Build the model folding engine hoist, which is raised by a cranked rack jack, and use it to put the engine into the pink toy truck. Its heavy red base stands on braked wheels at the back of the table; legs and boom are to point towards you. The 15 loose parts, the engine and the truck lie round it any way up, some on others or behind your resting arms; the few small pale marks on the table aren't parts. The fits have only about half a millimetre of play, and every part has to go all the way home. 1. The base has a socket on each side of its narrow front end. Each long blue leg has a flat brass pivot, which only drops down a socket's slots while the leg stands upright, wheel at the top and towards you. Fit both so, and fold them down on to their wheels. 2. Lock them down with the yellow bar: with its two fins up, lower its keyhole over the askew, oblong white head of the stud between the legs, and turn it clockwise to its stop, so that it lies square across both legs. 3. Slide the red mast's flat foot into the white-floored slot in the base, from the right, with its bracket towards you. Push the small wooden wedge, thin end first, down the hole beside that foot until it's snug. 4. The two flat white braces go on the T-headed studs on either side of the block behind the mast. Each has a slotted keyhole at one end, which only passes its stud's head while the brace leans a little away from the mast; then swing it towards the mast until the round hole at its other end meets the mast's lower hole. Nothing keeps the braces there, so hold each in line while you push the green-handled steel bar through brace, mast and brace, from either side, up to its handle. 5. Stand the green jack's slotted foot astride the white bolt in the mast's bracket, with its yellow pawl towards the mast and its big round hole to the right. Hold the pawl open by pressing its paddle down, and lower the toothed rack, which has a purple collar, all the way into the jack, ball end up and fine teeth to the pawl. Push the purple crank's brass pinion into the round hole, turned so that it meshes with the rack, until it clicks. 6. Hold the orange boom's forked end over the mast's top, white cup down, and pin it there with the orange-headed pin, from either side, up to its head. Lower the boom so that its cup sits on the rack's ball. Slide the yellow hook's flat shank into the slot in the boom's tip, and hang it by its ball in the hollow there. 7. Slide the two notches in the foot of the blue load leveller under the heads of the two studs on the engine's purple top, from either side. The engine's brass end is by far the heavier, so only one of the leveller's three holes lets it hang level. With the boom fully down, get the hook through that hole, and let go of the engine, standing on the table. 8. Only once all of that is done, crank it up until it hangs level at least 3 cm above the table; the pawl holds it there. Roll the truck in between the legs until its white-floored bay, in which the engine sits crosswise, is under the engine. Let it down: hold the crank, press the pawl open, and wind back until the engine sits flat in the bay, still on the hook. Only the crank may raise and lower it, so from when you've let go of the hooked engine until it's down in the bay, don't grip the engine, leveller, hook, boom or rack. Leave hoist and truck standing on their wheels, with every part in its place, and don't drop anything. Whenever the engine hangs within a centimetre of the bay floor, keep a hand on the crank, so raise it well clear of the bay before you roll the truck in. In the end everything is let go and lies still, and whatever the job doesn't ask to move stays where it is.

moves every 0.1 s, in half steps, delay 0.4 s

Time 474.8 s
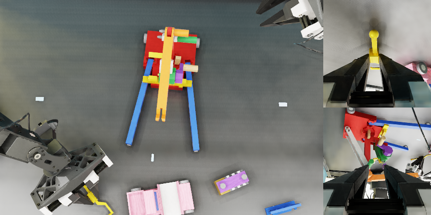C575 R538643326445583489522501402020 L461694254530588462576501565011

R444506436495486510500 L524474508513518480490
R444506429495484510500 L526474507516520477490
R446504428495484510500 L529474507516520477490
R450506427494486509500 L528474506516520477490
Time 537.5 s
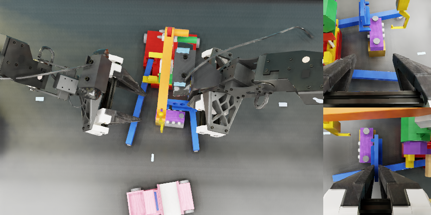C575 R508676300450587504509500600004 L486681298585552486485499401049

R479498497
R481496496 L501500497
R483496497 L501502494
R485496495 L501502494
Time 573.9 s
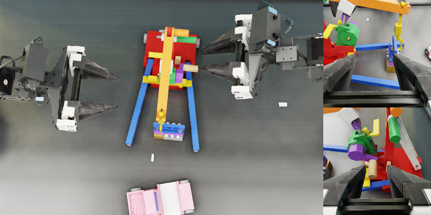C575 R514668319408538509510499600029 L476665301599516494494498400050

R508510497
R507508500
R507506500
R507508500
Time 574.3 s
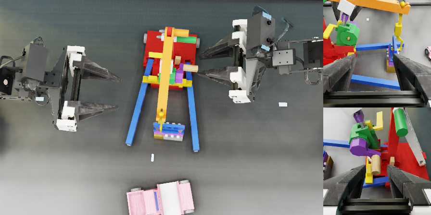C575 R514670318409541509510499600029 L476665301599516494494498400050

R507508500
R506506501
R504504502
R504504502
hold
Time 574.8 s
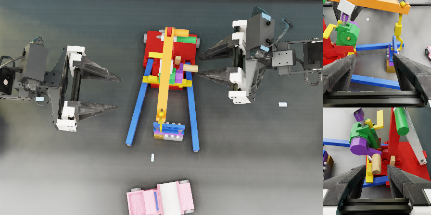C575 R514671317409541509510500599029 L476665301599516494494498400050

hold
hold
hold
hold
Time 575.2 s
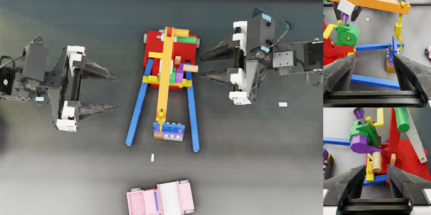C575 R514671317410542509510500599029 L476665301599516494494498400050

hold
R492504503
R485508503
R481506503
R476500504
R472496501
R475494498
R475492498503496505500
R475494498
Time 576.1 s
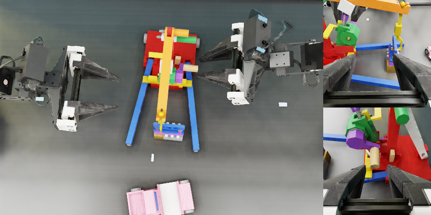C575 R514674318411544510511501599029 L476665301599516494494498400050

R477494498
R481492496
R483488497
R484488498
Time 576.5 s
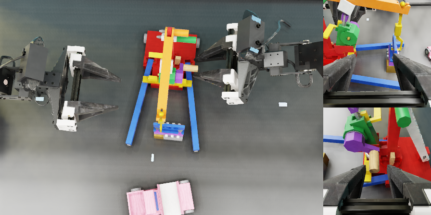C575 R511675319410543510511500599029 L476665301599516494494498400050

R486490497
R488490496
R492490498
R494494499
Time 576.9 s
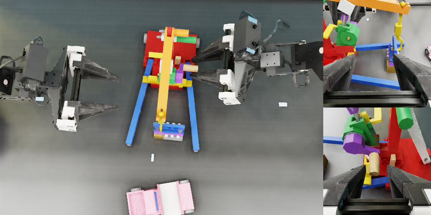C575 R510676319410543510511500599029 L476665301599516494494498400050

hold
R497496499
hold
hold
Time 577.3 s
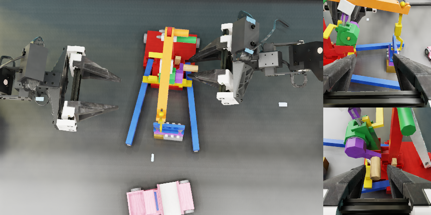C575 R509675318410542509510500600029 L476665301599516494494498400050

hold
R500500500500500500495
R500498500500500500495
R500500500500500500490
R500498500500500500490
R501500502500500500490
R500500500500500500492
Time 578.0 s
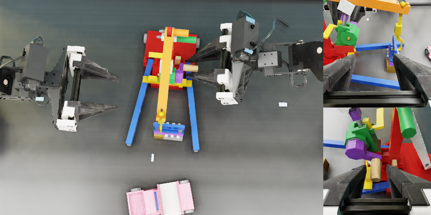C575 R509675318410542509510499600026 L476665301599516494494498400050

R500498500500500500493
R501500502500502500494
R501500502500502500495
R500500500500500500495
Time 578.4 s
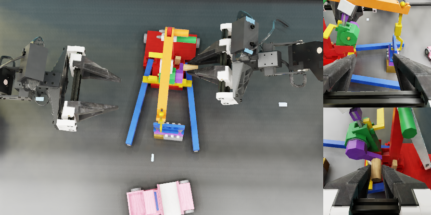C575 R509675318410542509509499600014 L476665301599516494494498400050

R500500500500500500505
hold
hold
hold
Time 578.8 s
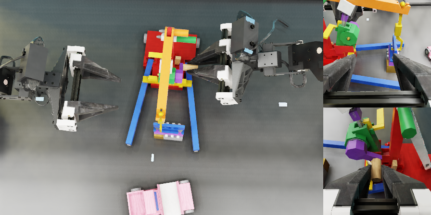C575 R508675318410542509510500600013 L476665301599516494494498400050

R499496503
R501492504
R502488506
R500484507
R500482507
R499478506
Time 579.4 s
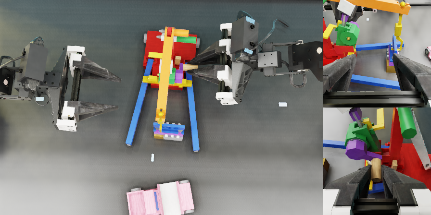C575 R509675318410542509510500600013 L476665301599516494494498400050

R499480506
R498478501
R497476499
R496476498
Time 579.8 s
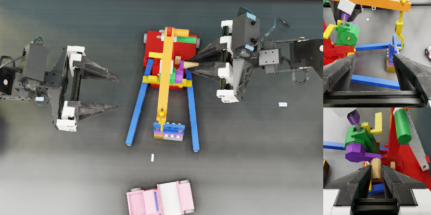C575 R509673319410542509510500600013 L476665301599516494494498400050

R497478495
R496478493
R496478493
R493478490
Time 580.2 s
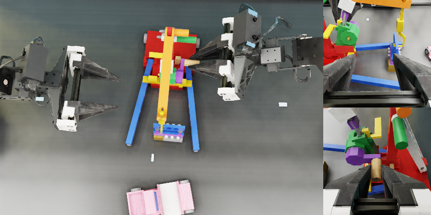C575 R509670319410543509510500599013 L476665301599516494494498400050

R496480486
R496480486
R495482484
R496484483
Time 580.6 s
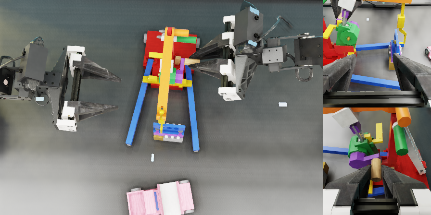C575 R509668318410543510511500599013 L476665301599516494494498400050

R496484479
R496486479
R496490479
R497494478
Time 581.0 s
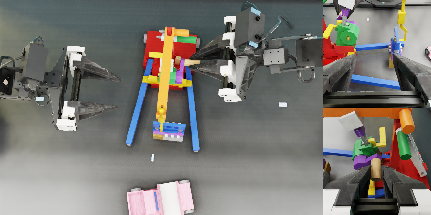C575 R509666317410542510511499599013 L476665301599516494494498400050

R497494478
R498496475
R499498472
R498500471
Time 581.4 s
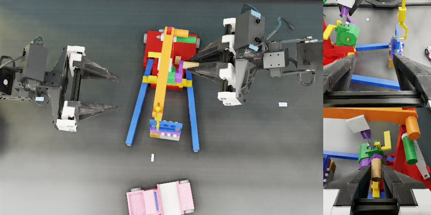C575 R508664315410542510511499599013 L476665301599516494494498400050

R499504469
R498504468
R497510466
R496510464499494498500
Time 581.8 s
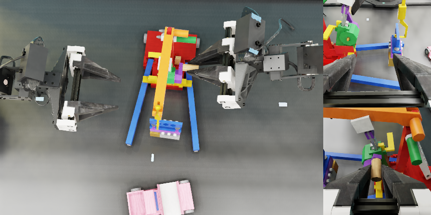C575 R508663313410542511512499599013 L476665301599516494494498400050

R498512463499492498500
R499516465499492498500
R498514468499492498500
R500516471498492497500
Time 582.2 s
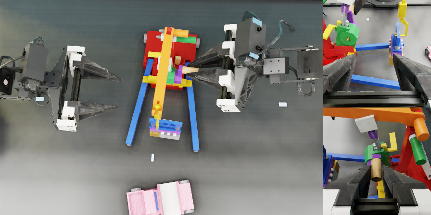C575 R508663312410541513513499599013 L476665301599516494494498400050

R500512474501492497500
R500514474501492497500
R500514474499492496500
R500514478499494496500
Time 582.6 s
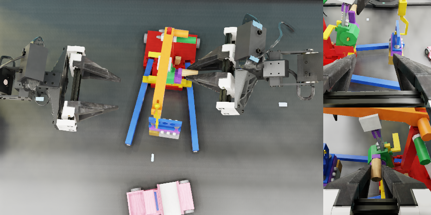C575 R507663311409540512513500599013 L476665301599516494494498400050

R500512486
R501510490
R502508496
R502504499
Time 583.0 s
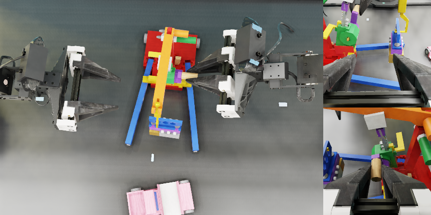C575 R507663309409541511512500599013 L476665301599516494494498400050

hold
R501502502
R502502503
R502502503
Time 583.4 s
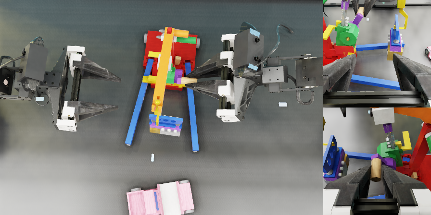C575 R507664307409541509510500599013 L476665301599516494494498400050

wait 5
R500498507
R500496512
R502494513
R501492516
R500492519
R500488522
R498486523501504504500
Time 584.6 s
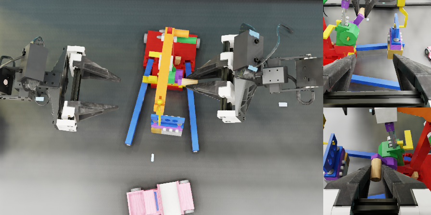C575 R507665307410542508509499600013 L476665301599516494494498400050

R498486525501506504500
R499486527498506504500
R499486527498506504500
R499486527499506503500
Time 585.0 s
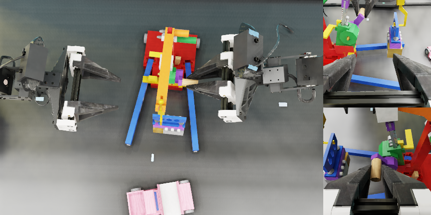C575 R508665307410543507507499600013 L476665301599516494494498400050

R498486530501508504500
R497486528501508504500
R498486530499508503500
R499486527499508503500
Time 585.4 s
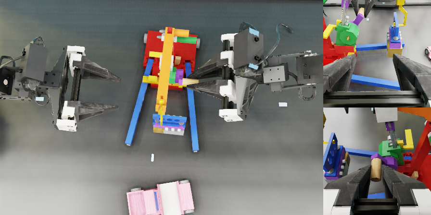C575 R508665307410543506506499600013 L476665301599516494494498400050

R498484530501508504500
R499488524501508504500
R499492517499506503500
R499496506
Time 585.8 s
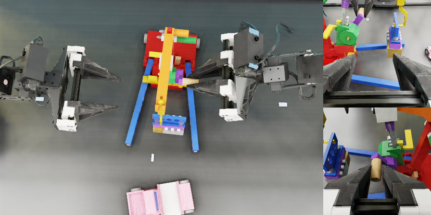C575 R508665307410543506506499600013 L476665301599516494494498400050

R499498498
hold
hold
hold
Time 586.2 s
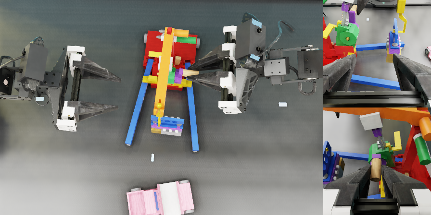C575 R508663311410541509510499599013 L476665301599516494494498400050

hold
R498500497
hold
R498500497500498500517
R500500500500500500517
R500498500500500500512
hold
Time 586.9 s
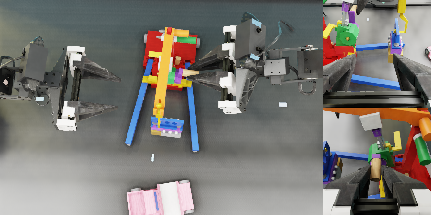C575 R508663311410542509510499599013 L476665301599516494494498400050

hold
hold
hold
hold
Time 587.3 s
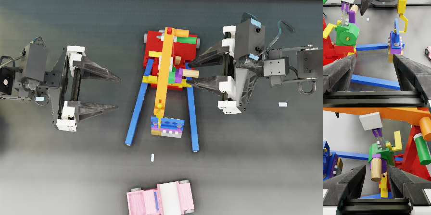C575 R508664311410542509510500599029 L476665301599516494494498400050

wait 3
L503498483496504505507
L506496470493510507507
L506494443489518512500
L507492426487522516500
L505492416487524520500
L502494412486524523500
L502494434492518517500
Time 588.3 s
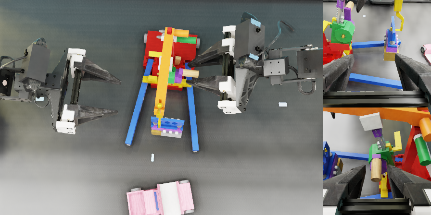C575 R508663311410542509510500599030 L476665298598519491492495401056

L498496435494516520500
L493498428494516528500
L495496441497512521500
L493500442502508525500
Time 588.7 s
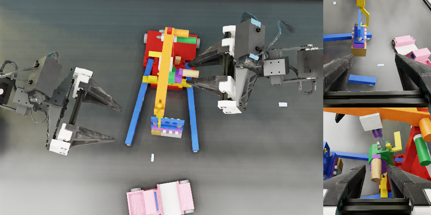C575 R508663311410542509510500599030 L476665285592530476480483403056

L493502438502504532500
L497506433507498536500
L499506441513492535500
L510512450518484531500
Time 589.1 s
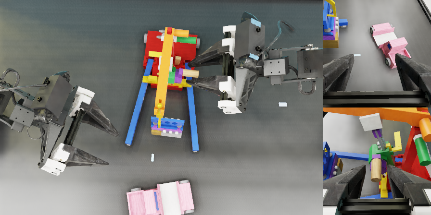C575 R508663311410542509510500599030 L474666274584543468477476406056

L520518458522478526500
L530530461523474521500
L529522474522482507500
L532520476527488501500
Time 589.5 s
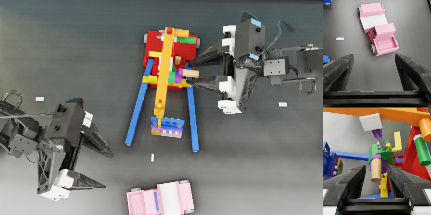C575 R508663311410542509510500599030 L472669264573562472485475404056

L527512483519492500500
L530512476518488498500
L529510474516486495500
L529506471514486493500
